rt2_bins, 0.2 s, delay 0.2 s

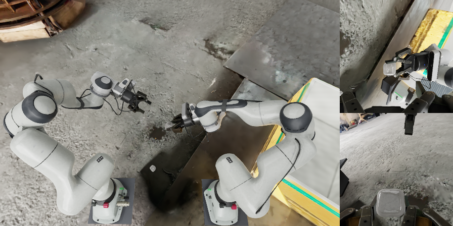R 383 -13 197, -8 87 -49, 95 -8 -29, 45. L 463 117 285, -33 -84 -43, 23 -52 83, 87. Camera -121 -23 1302, 48 0 -88, 1 -100 0

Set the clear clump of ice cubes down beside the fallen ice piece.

0 118 133 122 122 121 146 242 130 143 134 128 129 128 1
